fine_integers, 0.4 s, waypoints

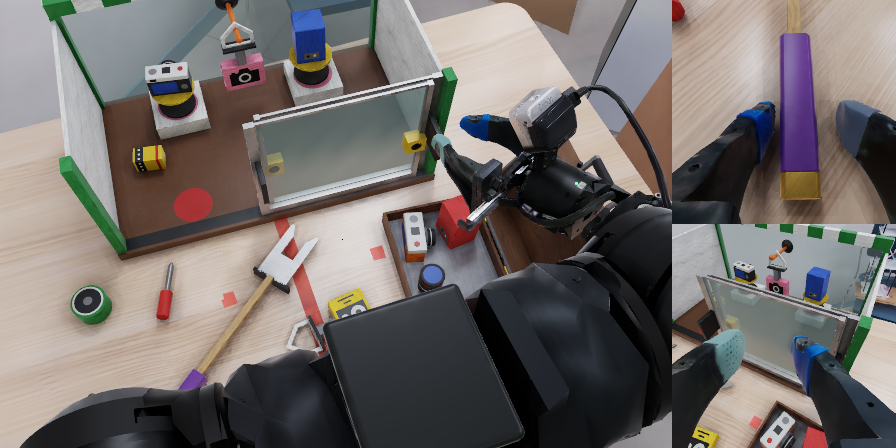R 268 -175 280, 90 39 -21, 40 -92 -1, 33. L 165 196 14, 51 -67 -54, -79 -61 0, 38. Camera -51 66 787, 45 -16 -88, -34 -94 0
26833,-17508,28012,-22108,-4558,-17871,3316,16510,19590,1404,21891,-10737,11893,3759

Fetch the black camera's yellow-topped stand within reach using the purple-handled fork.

26839,-17515,28023,-22112,-4536,-17874,3392,16709,19913,1503,21972,-10673,11900,648
